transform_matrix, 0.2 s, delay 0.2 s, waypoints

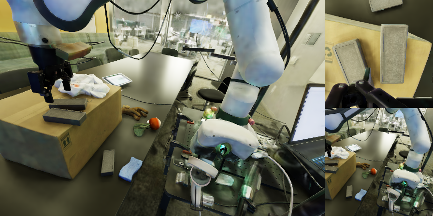R 618 257 364, 0 0 -100, -27 96 0, 87. Camera 202 564 623, 16 -84 -52, -95 -27 16
matrix: -0.963 -0.268 -0.003 0.618 -0.268 0.963 0.001 0.257 0.003 0.002 -1.000 0.364; gripper: 0.087

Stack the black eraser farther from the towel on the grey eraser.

matrix: -0.964 -0.267 -0.002 0.604 -0.267 0.964 -0.002 0.250 0.002 -0.001 -1.000 0.306; gripper: 0.075
